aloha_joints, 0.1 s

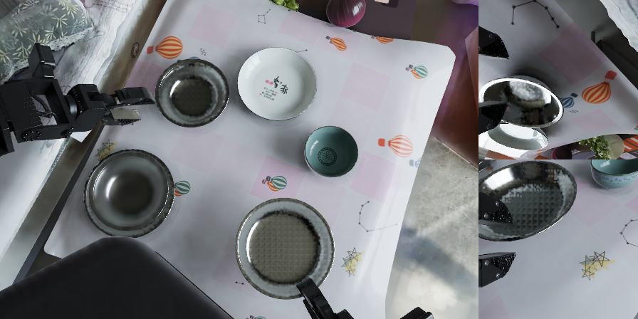R joints 12 -75 58 -138 -117 -22 -26, 186 -141 80, 36 44 -82, -53 -63 -57, 7. L joints 17 50 1 -94 125 34 21, 391 305 75, 54 -46 -70, 54 -45 71, 23. Camera 167 -12 902, 23 10 -97, 41 -91 0
[0.291, 0.865, 0.015, -1.646, 2.184, 0.597, 0.372, 0.28, 0.215, -1.303, 1.013, -2.411, -2.043, -0.392, -0.458, 0.08]

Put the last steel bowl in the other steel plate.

[0.291, 0.865, 0.015, -1.646, 2.184, 0.597, 0.372, 0.28, 0.234, -1.333, 1.015, -2.401, -2.053, -0.396, -0.410, 0.00]
